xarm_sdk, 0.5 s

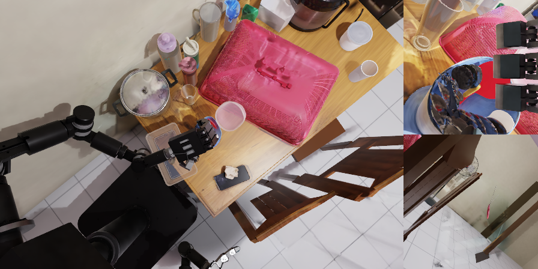R 342 -470 185, 93 -1 -36, 2 100 1, 114, tips -112 -40 144, -161 -174 131, -136 -195 131, -110 -215 123. L 590 12 209, 36 23 -91, 89 21 40, 33, tips -112 66 130, -102 104 129, -78 123 129, -56 142 121. Camera 507 -60 1286, 8 8 -99, 69 -72 0
right.set_servo_cartesian([341.5, -470.1, 185.2, 177.6, 69.2, 176.8])
right.set_gripper_position(850)
right.move_thumb(-111.8, -40.3, 144.2)
right.move_index(-161.4, -173.5, 130.6)
right.move_middle(-135.8, -195.0, 130.8)
right.move_ring(-109.6, -214.6, 122.8)
left.set_servo_cartesian([589.6, 11.7, 208.7, 155.9, -7.4, 106.5])
left.set_gripper_position(245)
left.move_thumb(-112.3, 66.2, 130.3)
left.move_index(-101.9, 104.4, 128.6)
left.move_middle(-78.3, 123.2, 128.8)
left.move_ring(-55.6, 142.1, 121.4)

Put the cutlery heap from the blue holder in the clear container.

right.set_servo_cartesian([341.7, -469.9, 185.2, 177.6, 69.2, 176.8])
right.move_index(-160.7, -172.8, 131.0)
right.move_middle(-135.7, -194.9, 130.8)
right.move_ring(-109.1, -214.0, 123.1)
left.set_servo_cartesian([603.3, 16.7, 191.4, 154.1, -7.3, 106.2])
left.set_gripper_position(239)
left.move_thumb(-112.2, 65.9, 130.6)
left.move_index(-102.2, 104.8, 128.7)
left.move_middle(-78.7, 123.8, 129.0)
left.move_ring(-56.0, 142.7, 121.6)
